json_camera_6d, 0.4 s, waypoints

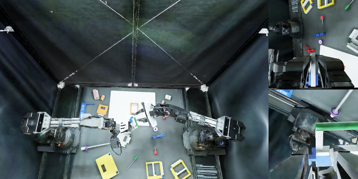R 12 165 993, -72 28 63, 32 95 -6, 23. L -15 228 980, 69 31 66, -73 29 62, 9. Camera 1254, 3 -42 -91
{"right": {"position": [0.012, 0.165, 0.993], "rotation": [0.617, -0.160, 0.771, 0.317, 0.947, -0.057], "gripper": 0.023}, "left": {"position": [-0.015, 0.228, 0.980], "rotation": [0.001, 0.906, -0.424, -0.728, 0.291, 0.621], "gripper": 0.009}}

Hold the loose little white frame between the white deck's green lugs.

{"right": {"position": [0.094, 0.175, 0.957], "rotation": [0.568, -0.200, 0.798, 0.305, 0.952, 0.022], "gripper": 0.023}, "left": {"position": [-0.015, 0.228, 0.981], "rotation": [0.006, 0.908, -0.420, -0.726, 0.293, 0.623], "gripper": 0.000}}
